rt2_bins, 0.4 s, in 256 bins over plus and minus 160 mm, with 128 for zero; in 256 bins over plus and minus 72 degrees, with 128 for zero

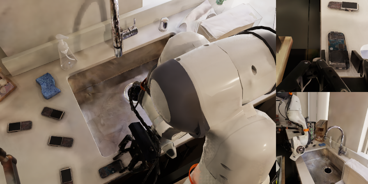R 234 169 20, -3 84 -55, 100 3 -1, 49. Camera -4 206 961, 45 -21 -87, -42 -91 0

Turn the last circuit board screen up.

0 128 128 125 128 128 128 110
